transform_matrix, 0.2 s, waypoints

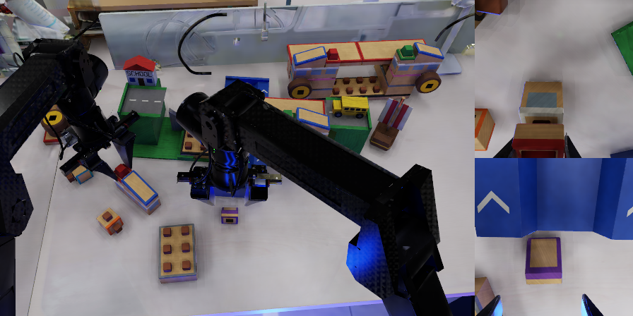R 339 -2 72, 0 0 -100, -4 -100 0, 50. L 412 205 55, -22 -26 -94, 75 -66 0, 31. Camera -2 0 710, 56 -2 -83, -2 -100 1
right matrix: 0.999 -0.042 -0.002 0.339 -0.042 -0.999 0.001 -0.002 -0.002 -0.001 -1.000 0.072; gripper: 0.050
left matrix: 0.618 0.754 -0.223 0.412 0.708 -0.657 -0.259 0.205 -0.341 0.002 -0.940 0.055; gripper: 0.031

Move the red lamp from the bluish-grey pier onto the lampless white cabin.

right matrix: 0.999 -0.042 -0.003 0.338 -0.042 -0.999 0.002 -0.001 -0.003 -0.002 -1.000 0.072; gripper: 0.051
left matrix: 0.618 0.754 -0.222 0.413 0.713 -0.657 -0.244 0.207 -0.330 -0.007 -0.944 0.048; gripper: 0.000
